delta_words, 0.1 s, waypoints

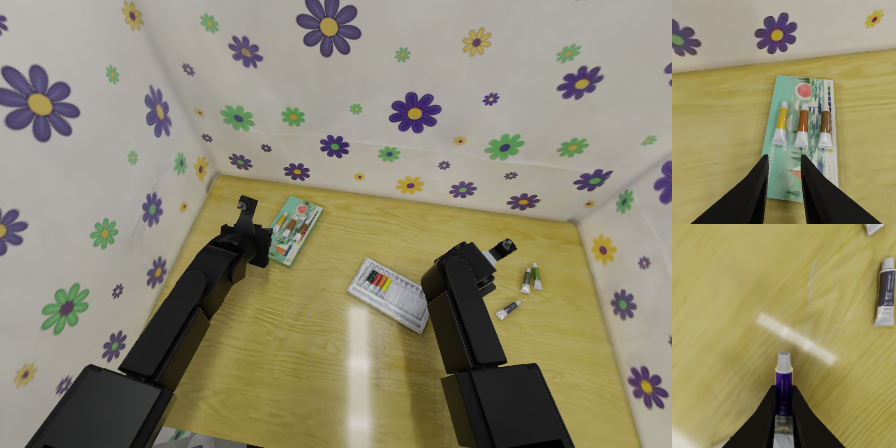R 271 618 227, 28 94 20, 48 4 -88, 12. L -157 580 328, 24 61 75, 95 1 -31, 25. Base. Camera 678, 0 86 51, 100 -1 0

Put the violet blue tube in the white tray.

R left 20 up 2 near 1 tipaway 1 ccw 5 close 11 L left 6 up 1 near 3 tipaway 1 ccw 1 open 1 B499500500
